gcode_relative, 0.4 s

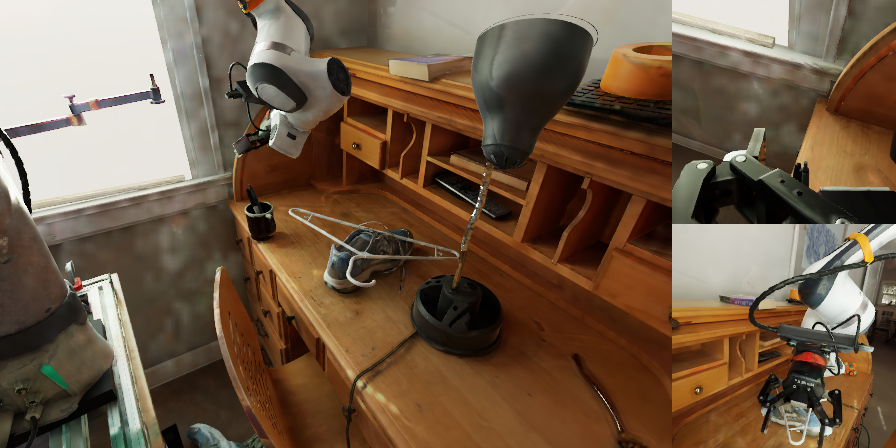R 459 281 238, -23 78 -58, 96 28 0, 85. Camera 152 -532 547, 48 70 -53, 83 -56 0

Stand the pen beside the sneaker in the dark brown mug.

M2
